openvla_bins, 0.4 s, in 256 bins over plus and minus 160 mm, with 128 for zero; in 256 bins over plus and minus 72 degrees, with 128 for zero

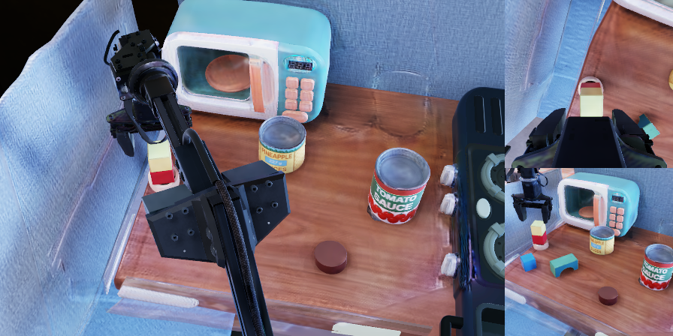R -125 -34 814, 0 59 81, 99 -12 9, 55. Camera 730, 0 -60 -80

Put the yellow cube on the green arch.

129 131 133 128 128 128 255
